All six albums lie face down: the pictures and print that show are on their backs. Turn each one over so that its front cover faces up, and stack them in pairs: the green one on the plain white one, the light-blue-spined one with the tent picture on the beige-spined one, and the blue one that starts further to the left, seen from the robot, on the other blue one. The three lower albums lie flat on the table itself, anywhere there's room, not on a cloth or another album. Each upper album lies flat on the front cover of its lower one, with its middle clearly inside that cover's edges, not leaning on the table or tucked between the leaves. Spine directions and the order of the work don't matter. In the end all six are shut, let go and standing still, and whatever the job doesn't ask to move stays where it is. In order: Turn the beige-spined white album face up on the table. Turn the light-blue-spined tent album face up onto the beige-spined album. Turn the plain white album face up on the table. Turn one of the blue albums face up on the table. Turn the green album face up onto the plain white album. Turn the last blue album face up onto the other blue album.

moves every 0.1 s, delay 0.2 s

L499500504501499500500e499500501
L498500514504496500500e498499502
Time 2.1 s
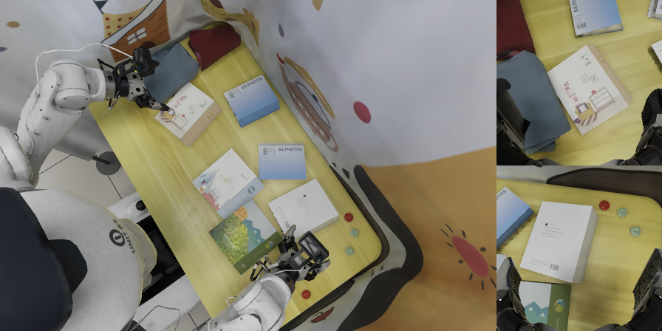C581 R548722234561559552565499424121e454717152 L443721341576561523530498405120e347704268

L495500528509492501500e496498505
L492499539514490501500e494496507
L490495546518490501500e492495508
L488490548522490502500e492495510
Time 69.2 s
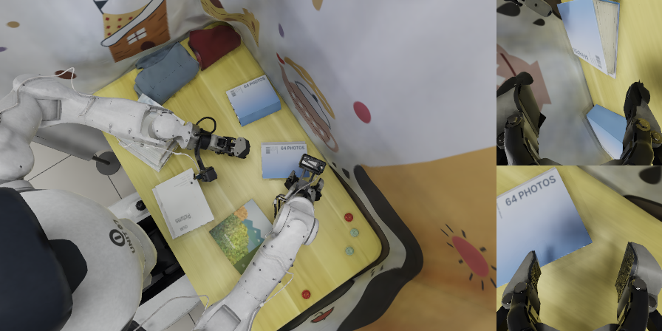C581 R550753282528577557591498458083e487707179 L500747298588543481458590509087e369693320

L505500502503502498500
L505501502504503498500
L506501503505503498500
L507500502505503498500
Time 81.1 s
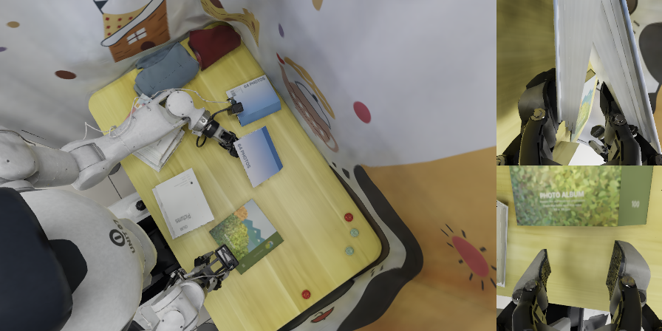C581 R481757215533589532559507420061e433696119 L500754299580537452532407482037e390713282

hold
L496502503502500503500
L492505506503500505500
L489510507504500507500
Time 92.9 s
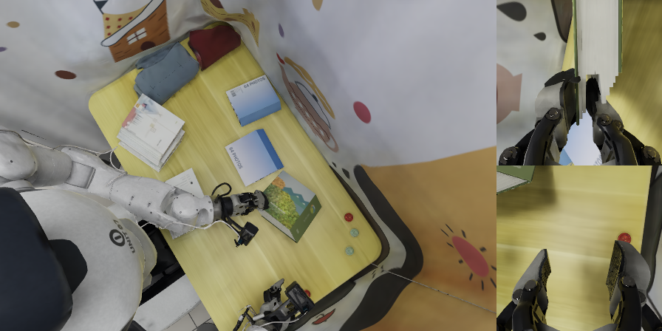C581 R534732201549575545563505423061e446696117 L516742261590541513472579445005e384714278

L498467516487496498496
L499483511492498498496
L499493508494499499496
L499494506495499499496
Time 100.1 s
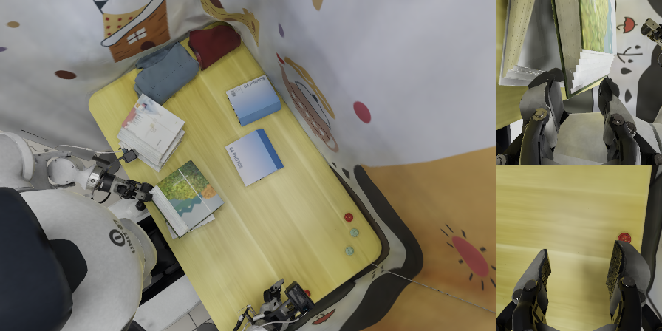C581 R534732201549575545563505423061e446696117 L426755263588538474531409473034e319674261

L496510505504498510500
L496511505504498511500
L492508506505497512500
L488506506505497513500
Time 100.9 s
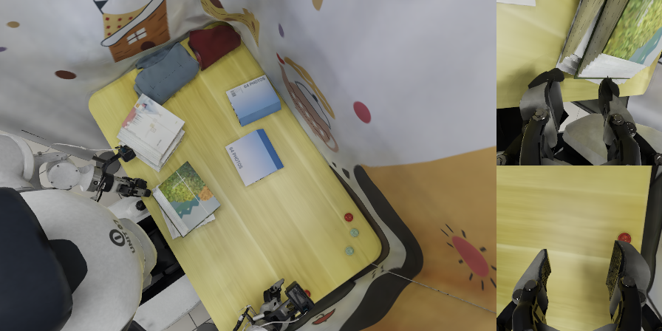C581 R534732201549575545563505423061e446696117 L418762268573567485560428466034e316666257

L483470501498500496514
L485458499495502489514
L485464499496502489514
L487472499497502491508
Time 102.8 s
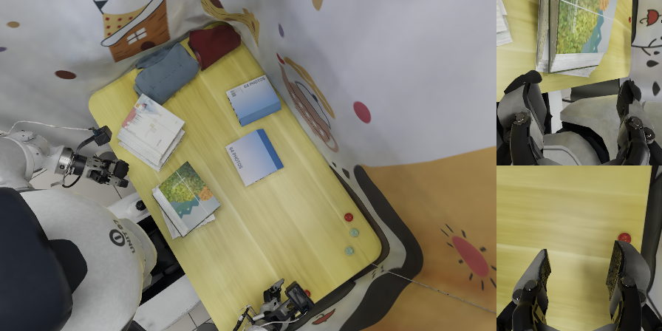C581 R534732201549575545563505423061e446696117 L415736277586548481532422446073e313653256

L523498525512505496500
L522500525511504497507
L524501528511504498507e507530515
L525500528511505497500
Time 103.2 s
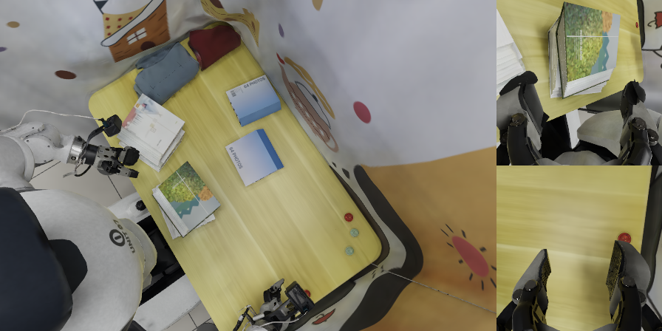C581 R534732201549575545563505423061e446696117 L423736287586548483526430434082e315663259

L525500529511504497507
L525501529511504498506
L525501527511504498500
L525501527511504497506
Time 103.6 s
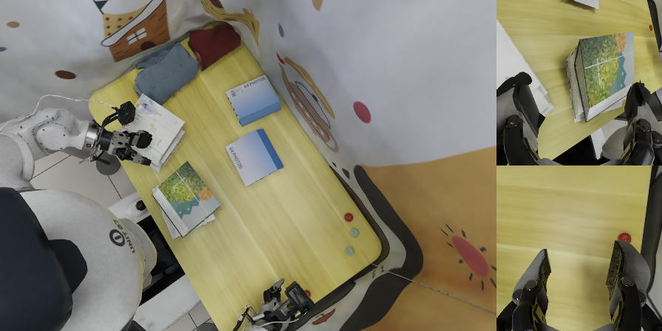C581 R534732201549575545563505423061e446696117 L433737298586548485520441422091e319674266

L525502527510504497506
L526501527510504498500
L526501527510504498500
L525502528510504498500
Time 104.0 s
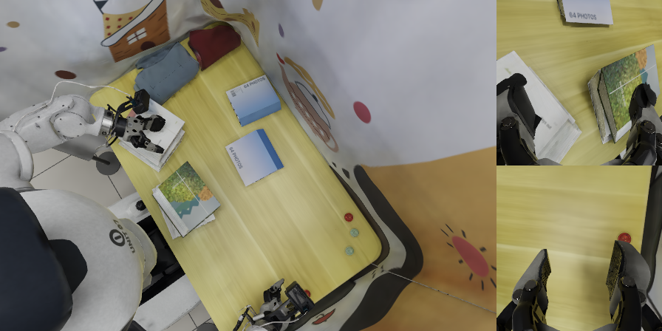C581 R534732201549575545563505423061e446696117 L442738309587548488514453413097e324683276

L525502528510504498500
L525501528510504498500
L526501527510504498500
L525502527510504498500
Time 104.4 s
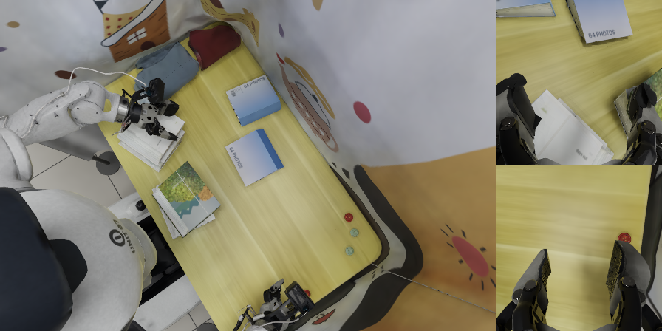C581 R534732201549575545563505423061e446696117 L452740321587548490508465406097e332690286

L525502527510504498500
L525503528511504498500
L526502527511504498500
L525503527511504498500e524505523
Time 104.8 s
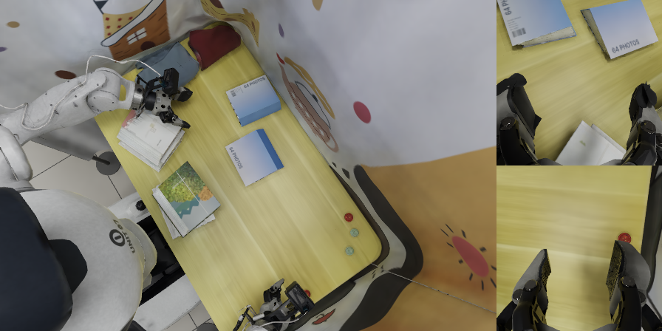C581 R534732201549575545563505423061e446696117 L461742332587548492502480402097e340695295

L525503527512504498500e525504523
L523504526511504499500
L515501514527514498500
L506499505543523497500
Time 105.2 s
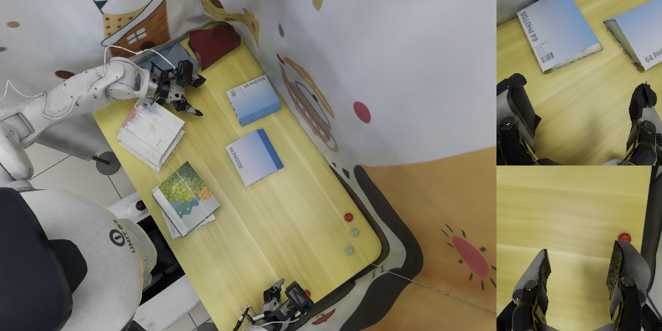C581 R534732201549575545563505423061e446696117 L471744343588547495496497400097e348696303

L501500498547526497500
L500500498547526498500
L500500497546526498500
L500499496546527498500
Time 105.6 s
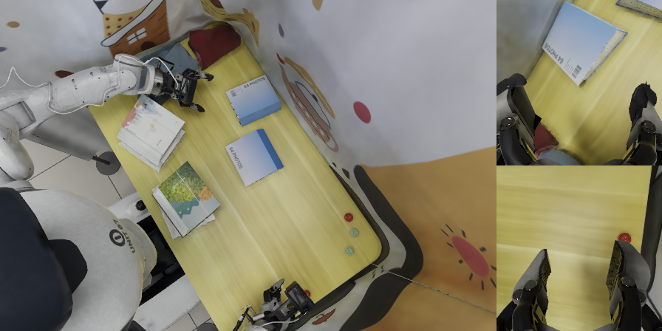C581 R534732201549575545563505423061e446696117 L472744345588548497465560428097e349691311

L509503506532518499500
L517504515516508499500
L515502516508503499500
L512502512507503499500
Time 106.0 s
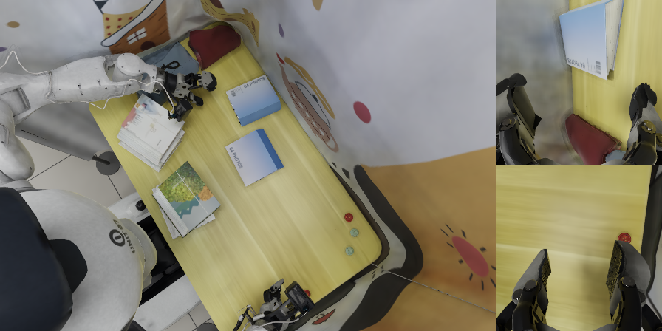C581 R534732201549575545563505423061e446696117 L475744348588548497453585475097e351686318

L511503512508503499500
L511503510507503500500
L509502508505502500500
L507502506505502499500
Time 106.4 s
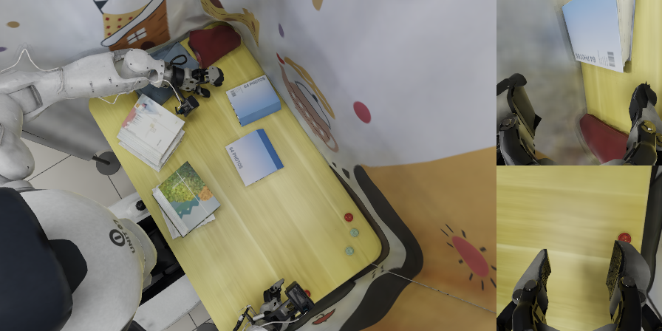C581 R534732201549575545563505423061e446696117 L479746353588548498452587486097e357688320

L505503504505502499500
L504503503504502500500
L504502503504502500500
L505501504504502500500
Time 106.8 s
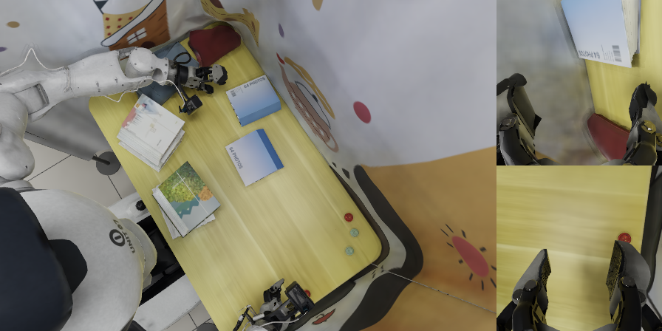C581 R534732201549575545563505423061e446696117 L481747355588547499453588494097e360688321

L505502503504502500500
L504501502503501500500
L502501501
hold
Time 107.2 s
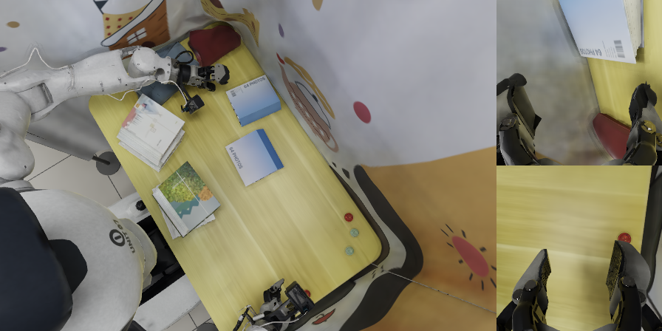C581 R534732201549575545563505423061e446696117 L483748357588547500453588499097e361689321

hold
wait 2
L505513497
L509527495
L509527495
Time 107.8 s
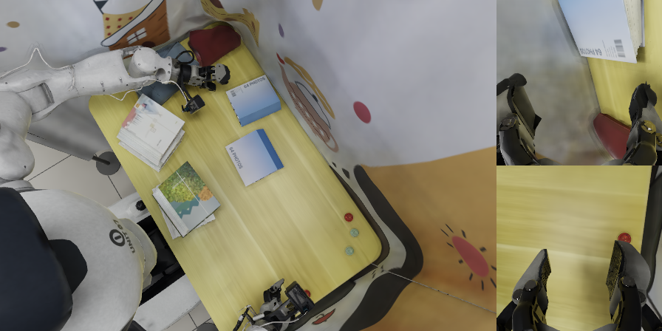C581 R534732201549575545563505423061e446696117 L484749357588547501453588500097e363690321

L509520499
L509511501
L509506500
L511501500
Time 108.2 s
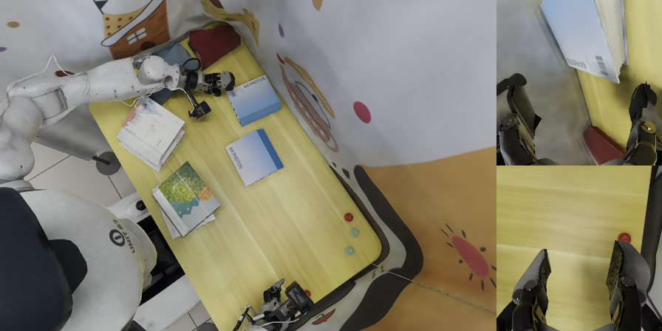C581 R534732201549575545563505423061e446696117 L487759356588548500452588499097e369694319

L514500500
L517500499
L519500499
L512495500500501498493
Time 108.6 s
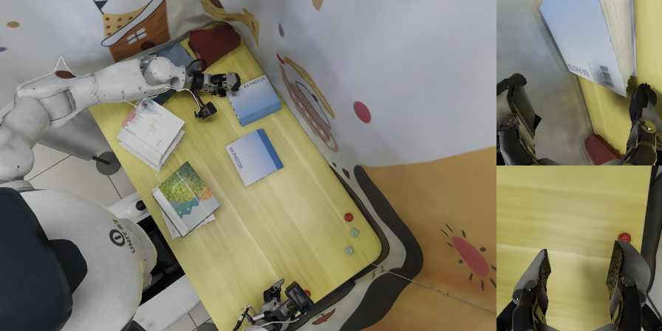C581 R534732201549575545563505423061e446696117 L493759356588548501452588500097e374695319

L503490500500501497493
L498487501500500496485
L498483501500500494489
L497482499500500491473
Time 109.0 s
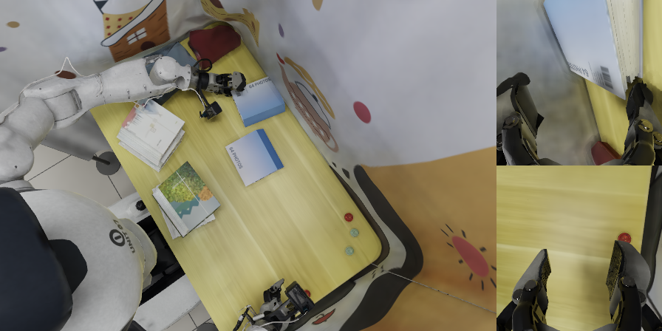C581 R534732201549575545563505423061e446696117 L495756356590544500456590500087e376695319

L495483498500500489478
L506499499497499494474
L517514501495498500484
L524518499495498502470
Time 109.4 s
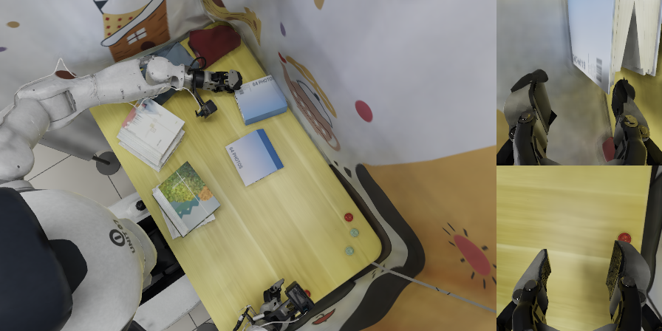C581 R534732201549575545563505423061e446696117 L495752356594534500466594499055e376696317

L523520498495499502477
L512510498495499501462
L502499500496498500473
L498489501492496502487
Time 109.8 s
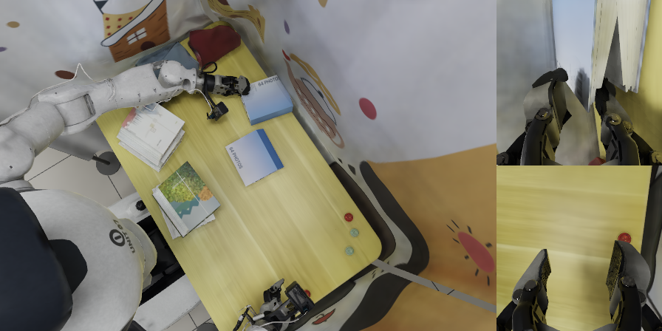C581 R534732201549575545563505423061e446696117 L503759355593536499464593491014e384698316

L497485500487494505493
L499481500486494503493
L501481500486495500493e494504495
L500486497485496502494e497505494
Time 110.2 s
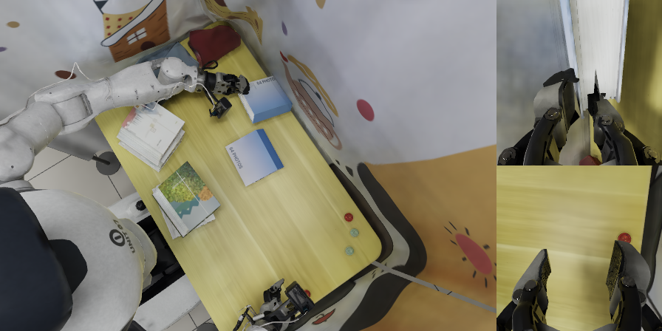C581 R534732201549575545563505423061e446696117 L503753355592540500462588473007e382698316

L500487494483496505494
L500486490483497506494
L500483486483498506494
L500489492490499504494
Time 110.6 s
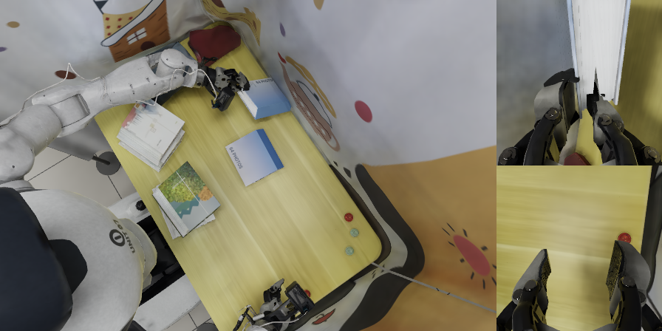C581 R534732201549575545563505423061e446696117 L502748353589545495459576450007e381699315

L501495497
hold
hold
hold
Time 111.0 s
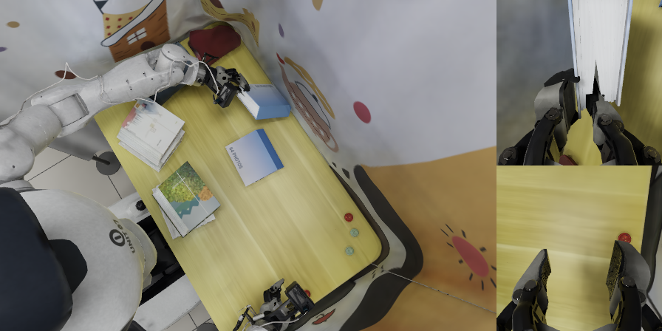C581 R534732201549575545563505423061e446696117 L502746351587548492456570444006e381699315

L499495493493500503495
L498492486486499506495
L499484481483499507495
L499476480483499507495
L499470480484499506495
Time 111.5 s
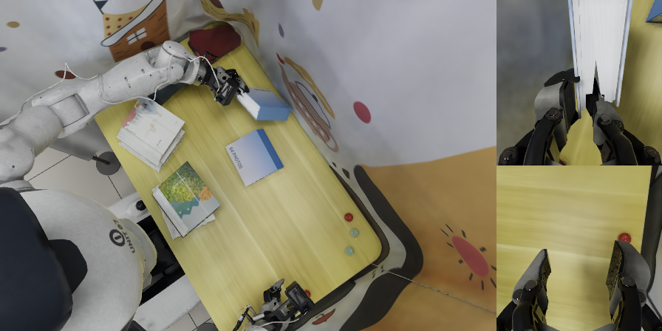C581 R534732201549575545563505423061e446696117 L501743346583553484452555432006e381699314

L499468480484499506495e496489514
L498478478484500506495e492482522
L495489478484501508495
L495498477484500508495
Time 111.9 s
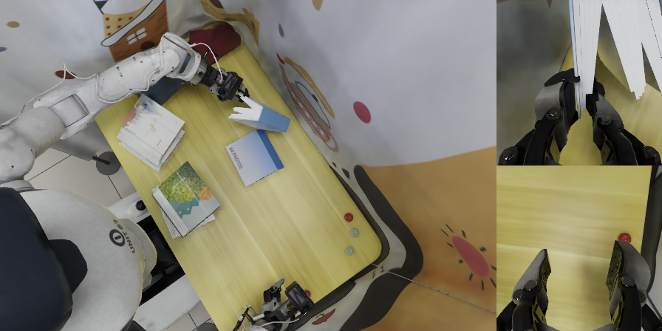C581 R534732201549575545563505423061e446696117 L500732337579555471449531420006e382699315

L496501477484499507495
L496501477484499508495e498491510
L497500476484499508495e498487514
L495502479486499510495
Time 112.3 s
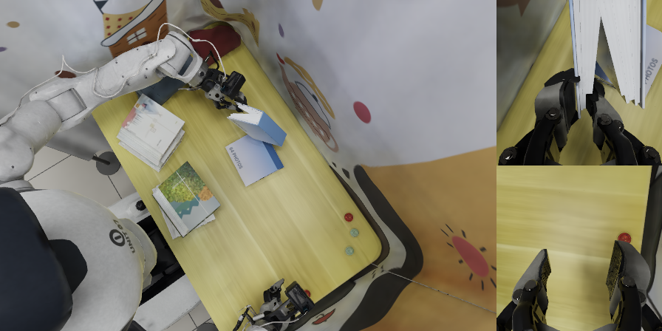C581 R534732201549575545563505423061e446696117 L499732325573553457448503415006e381695319

L495502478485498510495
L496501480485498510495
L496502480485497510495e500493507
L497505482485496509495e500495505
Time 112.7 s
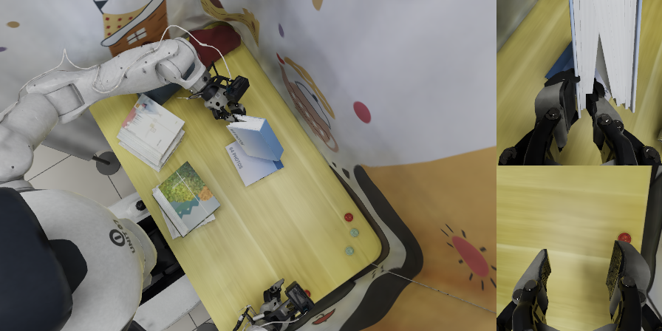C581 R534732201549575545563505423061e446696117 L497733316566552446451475416006e381692322

L495510483486497509495
L496511485485496509495
L497512486484495509495
L496514487484494510495
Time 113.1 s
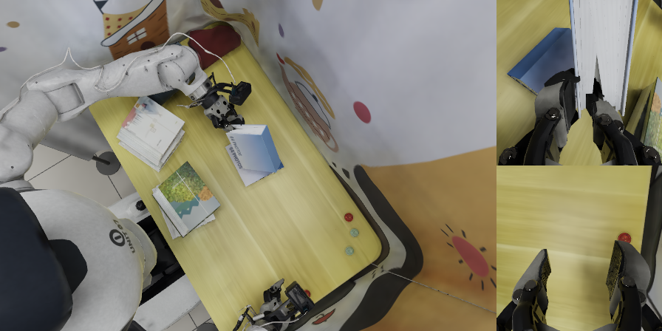C581 R534732201549575545563505423061e446696117 L495735308563547438461451422006e382692322

L497514488484494510495
L497515490485495509495
L498516491485494510495
L498517493485493511495
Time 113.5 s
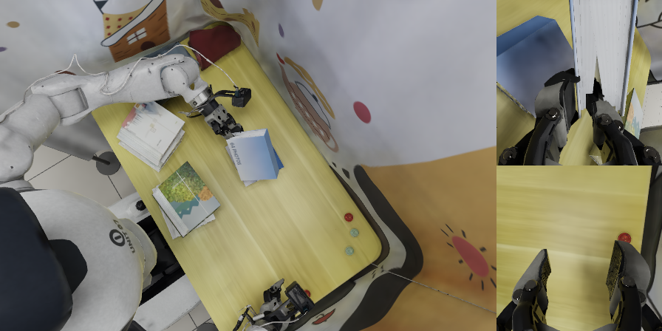C581 R534732201549575545563505423061e446696117 L494740303562541433474430434006e383694320

L498516494485494510495
L498515497486494511495
L499514498487493512495
L500510499487493512495
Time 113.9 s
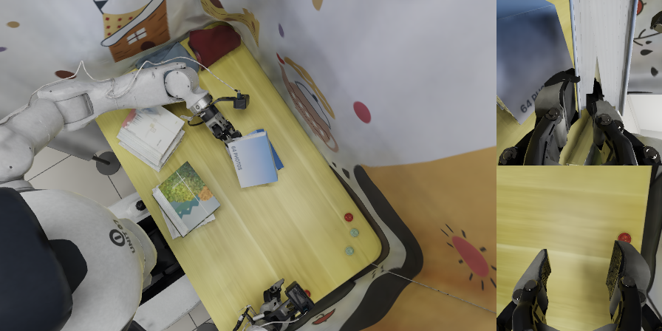C581 R534732201549575545563505423061e446696117 L494746300563535431493414450006e385697317

L500508499487493512495
L500508501493495506495
L500509501
L500508501
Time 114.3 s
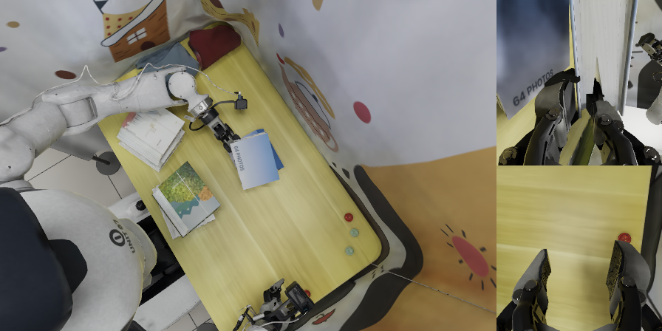C581 R534732201549575545563505423061e446696117 L494749300564533431509407464006e386698315

L500506500
L500504501500500501529
L500502501500500501529
L500501501500500500521
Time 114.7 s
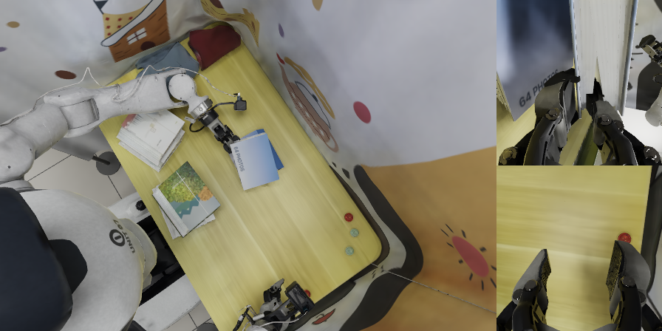C581 R534732201549575545563505423061e446696117 L493752300564533431509407464013e387699315

L500501500500500500505
hold
hold
hold
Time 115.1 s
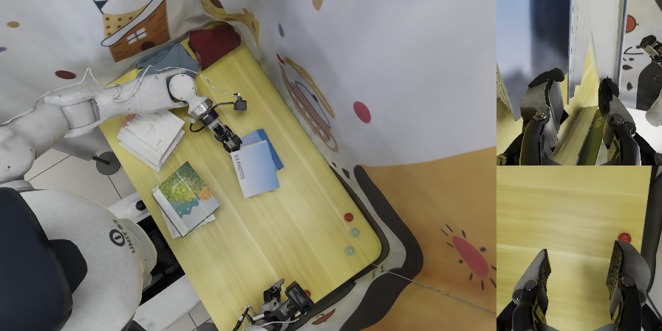C581 R534732201549575545563505423061e446696117 L494752300564533431509407464034e387699315

L493503502503500502500
L486505505505499504500
L486509508506498505500
L490513510507499506500
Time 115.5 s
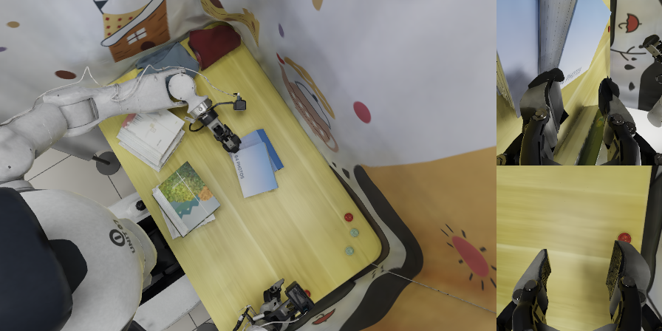C581 R534732201549575545563505423061e446696117 L491753301564537432512409461034e385698315

L491514513509498507500e493499501
L490514517510498508500e491498502
L489509517509498507500
L488505517509498507500
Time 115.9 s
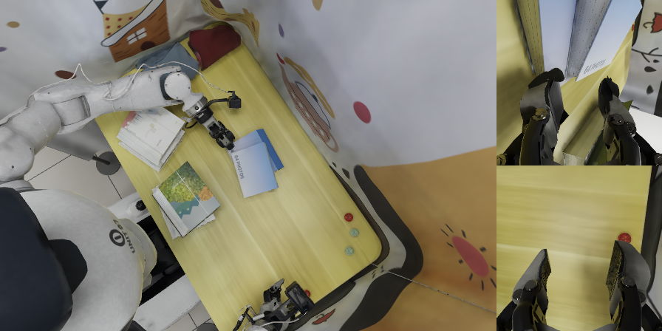C581 R534732201549575545563505423061e446696117 L487759306560552439523416451034e381697317

L486502516507498505500
L485501517505499503500
L485493515503499502500
L486483512502500502500
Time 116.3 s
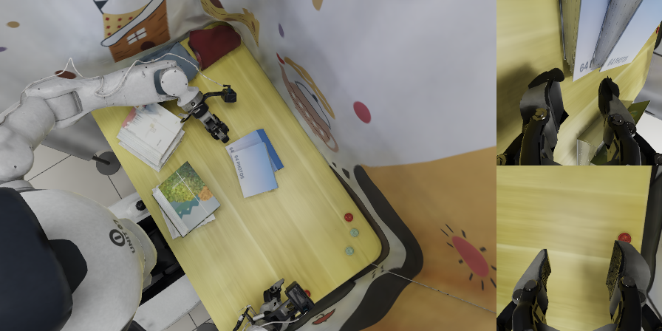C581 R534732201549575545563505423061e446696117 L482760313557563447531424443034e376694320

L488468506500501499514
L490457501498501497514
L490451498496501496520
L490448497494502495514e481492501
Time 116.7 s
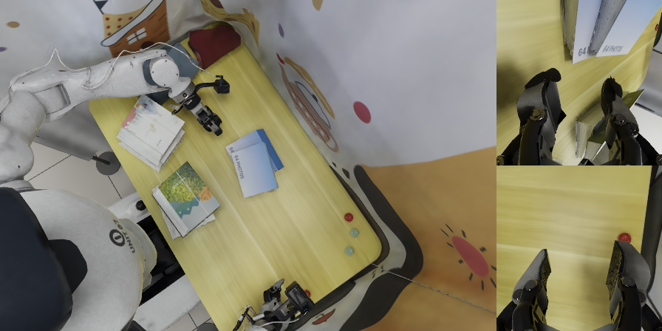C581 R534732201549575545563505423061e446696117 L477748316557562446530423444046e370690322

L493469499496501497507e489498498
L498491501
hold
hold
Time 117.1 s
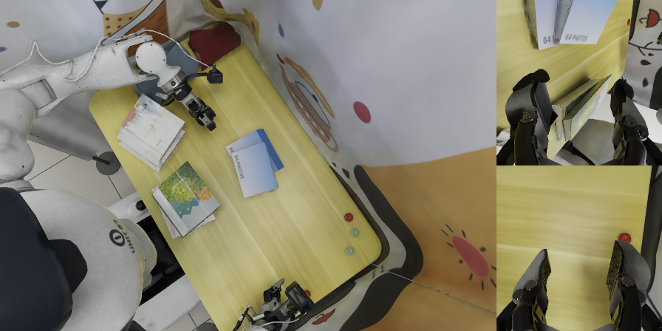C581 R534732201549575545563505423061e446696117 L474735316559556442526419448059e365688323

hold
hold
hold
hold
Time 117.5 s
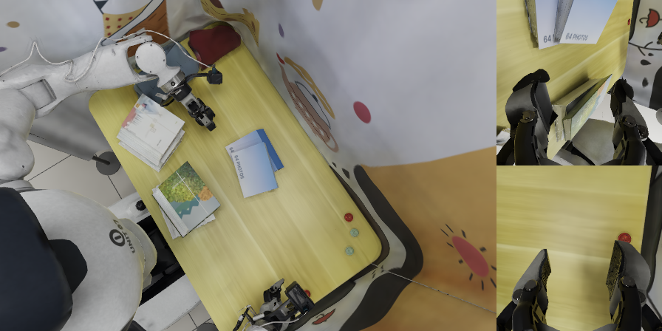C581 R534732201549575545563505423061e446696117 L474735316559556442526419448059e365688323

hold
hold
hold
hold
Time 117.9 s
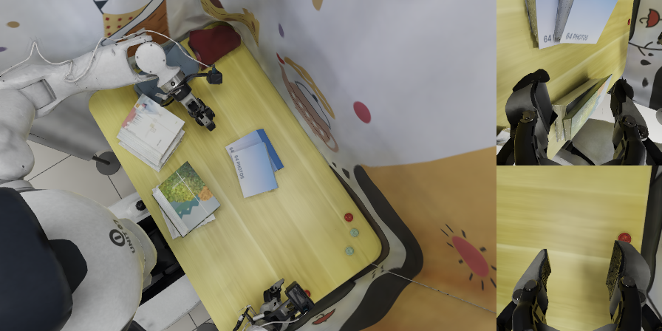C581 R534732201549575545563505423061e446696117 L474735316559556442526419448059e365688323

hold
hold
hold
hold
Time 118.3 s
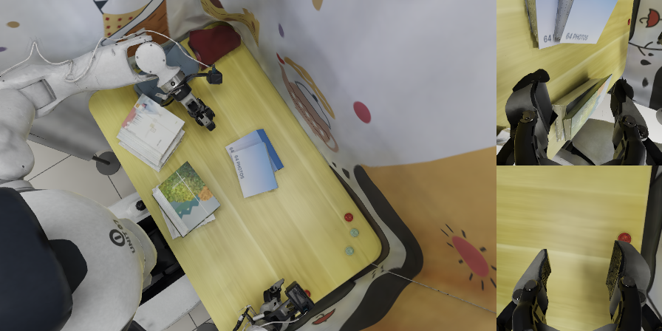C581 R534732201549575545563505423061e446696117 L474735316559556442526419448059e365688323

done
